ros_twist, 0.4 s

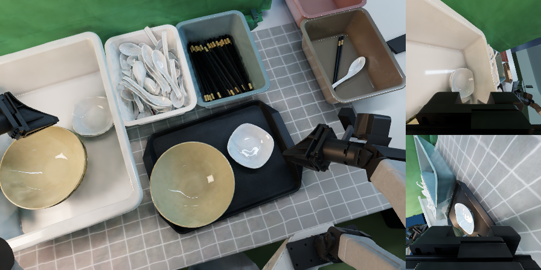R 248 -273 79, 52 49 -70, -52 -47 -71, 25. L 478 303 150, 45 -71 -54, -16 -66 74, 17. Camera 154 -12 766, 30 -7 -95, -26 -97 -1

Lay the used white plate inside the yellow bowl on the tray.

right_twist: {linear: {x: -0.009, y: 0.013, z: -0.008}, angular: {x: 0.02, y: 0.00, z: 0.02}}
right_gripper: {position: 0.025}
left_twist: {linear: {x: -0.001, y: 0.000, z: 0.001}, angular: {x: -0.01, y: 0.00, z: 0.00}}
left_gripper: {position: 0.017}
